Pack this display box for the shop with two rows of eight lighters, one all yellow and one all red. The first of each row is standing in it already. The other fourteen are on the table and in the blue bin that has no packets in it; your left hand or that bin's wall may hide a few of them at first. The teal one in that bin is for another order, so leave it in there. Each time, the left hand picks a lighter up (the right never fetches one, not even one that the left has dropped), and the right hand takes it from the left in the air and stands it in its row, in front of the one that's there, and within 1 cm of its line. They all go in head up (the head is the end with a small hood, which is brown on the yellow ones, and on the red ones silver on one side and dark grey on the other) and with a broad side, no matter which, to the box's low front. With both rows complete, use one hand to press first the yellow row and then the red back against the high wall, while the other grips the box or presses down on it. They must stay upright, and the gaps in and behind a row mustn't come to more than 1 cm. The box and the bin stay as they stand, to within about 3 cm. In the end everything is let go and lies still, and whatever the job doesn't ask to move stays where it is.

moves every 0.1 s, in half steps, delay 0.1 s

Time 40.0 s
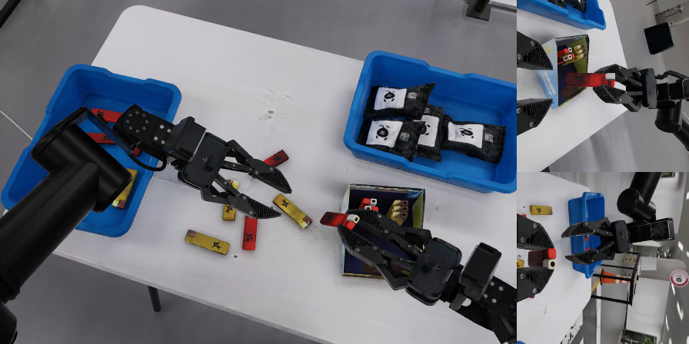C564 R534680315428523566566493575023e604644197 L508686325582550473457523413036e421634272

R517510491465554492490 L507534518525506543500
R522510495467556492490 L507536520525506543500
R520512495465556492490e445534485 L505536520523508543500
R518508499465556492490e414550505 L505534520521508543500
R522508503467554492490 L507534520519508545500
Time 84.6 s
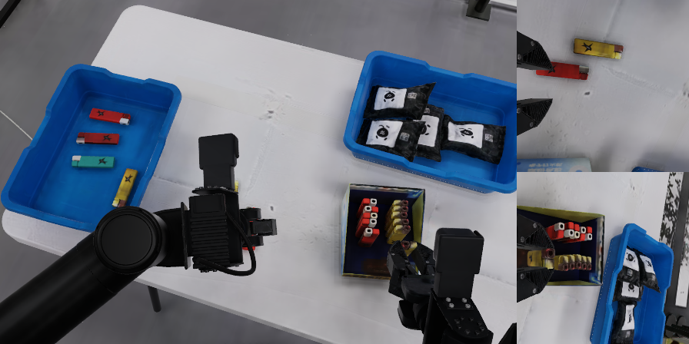C564 R558692309505570572600499494023e596649192 L497703320517592535598482500036e417643251

R503546524 L490538497516510527500
R497534516 L494530498507506516500
R497514510 L498514502502502506500
R496504502
R494498502
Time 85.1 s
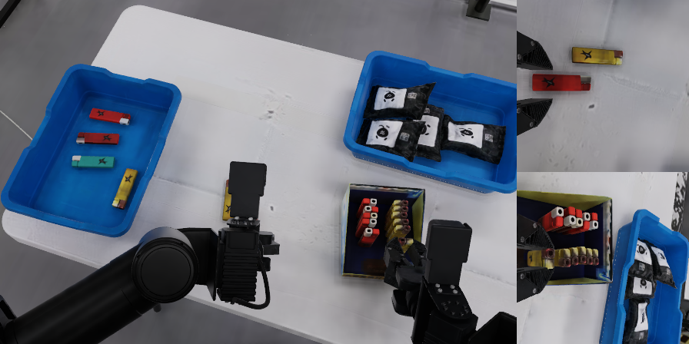C564 R559701313507571570600499491023e593650196 L495711319504590543600500492036e421645251

R494498500
R496498500
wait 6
R500506506 L498508502
R501510510500498500490 L496514504
R503512512 L496518504
R505512512 L498520504
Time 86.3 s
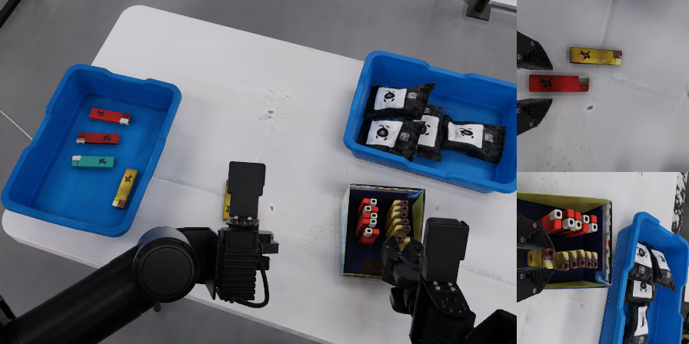C564 R559702314506571570600500492023e592650196 L495712320504590543600500493036e421645251

R505510510 L500520504
R502510506 L500518504
R502508504 L500512502
R500506502 L500506500
R502506500500498500514 L500502500500500500475
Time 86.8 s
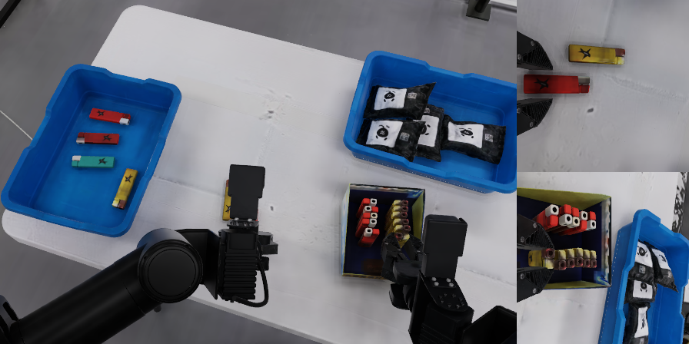C564 R559704316506571571600500492023e592650198 L495716321504590543600500493036e422646251

R502506498500498500508 L500502500500500500475
R504504498498500500505 L500500500500500500482
R504502498 L500500500500500500490
R506494494 L500490498500500500490
R501486488 L500478494500500500490
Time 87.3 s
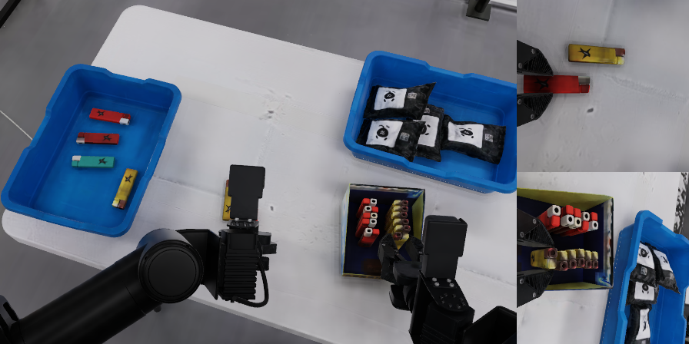C564 R559704316505571570600500493031e593650197 L495716321503590543600500493022e421645252

R499474478502498500500 L504462494502512498490
R498464472 L508454494504522496490
R492462474506486502500 L514454499508538492490
R487460481514476503500 L522454501509554485490
R485466487520468505511 L518458505511562485490
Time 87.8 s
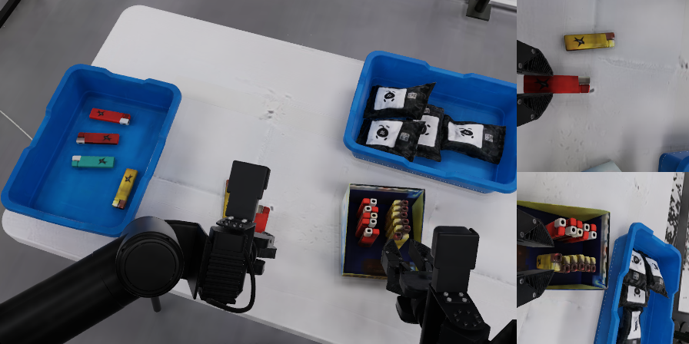C564 R558696311499568573600501500031e598647192 L498708319519588543595494470022e414640254

R473472490522460507511 L520460507511566485490
R475476491524456507509 L522462505513566485490
R474478494526454506500 L522462503515566483490
R480482493524456507500 L522464499517564481490
R480482493524456507500 L522462501519564479490
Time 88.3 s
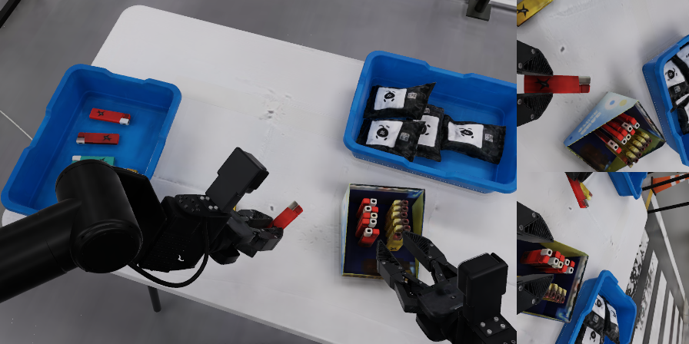C564 R549687310460545580590503543042e612637186 L506696319560575527554487417022e402624262

R482480499526456506500 L522466497521562477490
R482482499524456507500 L520470501521560475490e498496500
R484480501524458507500 L520472497518558471490e512520499
R482476503526458506500e478524535 L522470503520554467490
R482478503526458506500e469530548 L520472505520550463490
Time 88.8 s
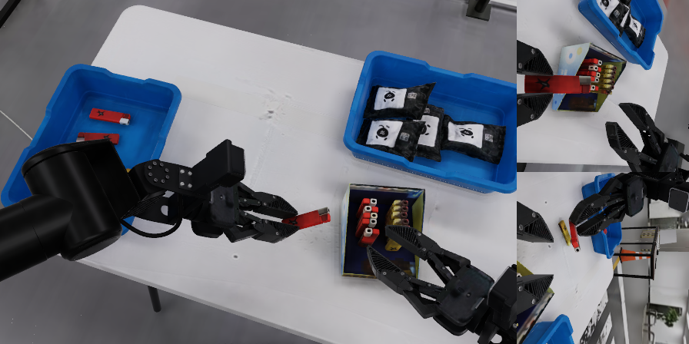C564 R542680308426523563564493577042e612637192 L514686317585552496497499400022e404623264

R486476507527460508500 L522470505520548459490
R483480513522466507500 L522478507516540463490
R475486516518472505500 L526482506514534467490
R469492518512482503500 L530490502511522477490
R465498520506492502500 L534500500505512488490
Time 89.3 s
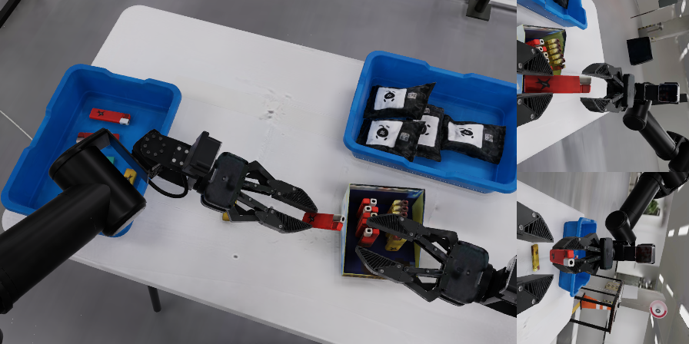C564 R535675310409508542539480590042e604643205 L521680316592526469464519409022e420635269

R471500514 L526504496502506496490
R479500511 L520504497
R490500507 L508502500
R496500504 L504500500
hold
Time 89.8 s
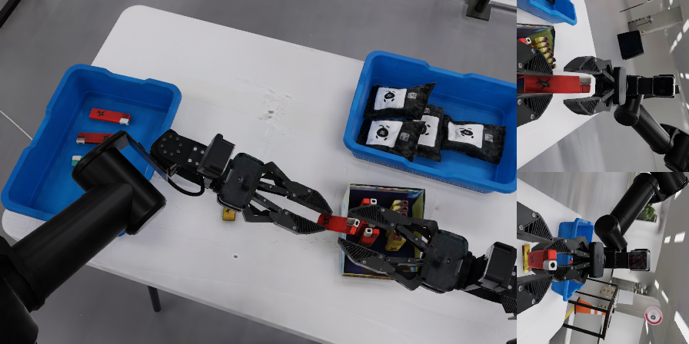C564 R530675312409508540538479590042e600644209 L525681316591525467462520410023e426638271

hold
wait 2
R502498502500500500470
R504496502500500500470
R504498500500500500478
R502498500500500500490
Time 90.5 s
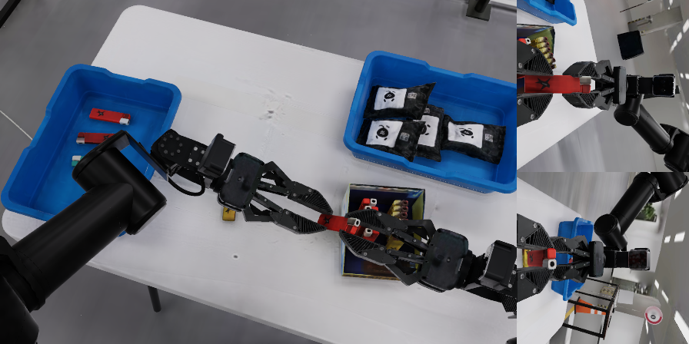C564 R530675312409508540538479590023e600644210 L525681316591525467462520410023e426638271

R502498500500500500490 L500498500500500500515
R502498500500500500490 L500498500500500500515
R508498496 L488496505500500500512
R516498493 L475496510500500500505
R523502491496506498490 L459498516498492506500
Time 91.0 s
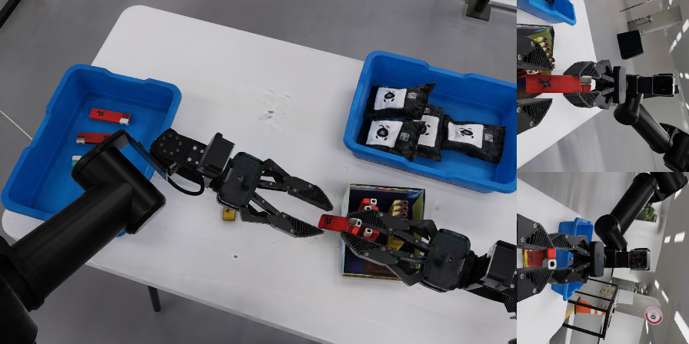C564 R531675312409508540538479590023e602644208 L524680316591525467462520410035e424637270

R527502488492514498490 L451502521495482514500
R523508487484526495490 L449512519488470527500
R517514487478536493490 L455522515484460535500
R509514483476542493490 L458526506482456539500
R505514484472546494490 L462530502480452541500
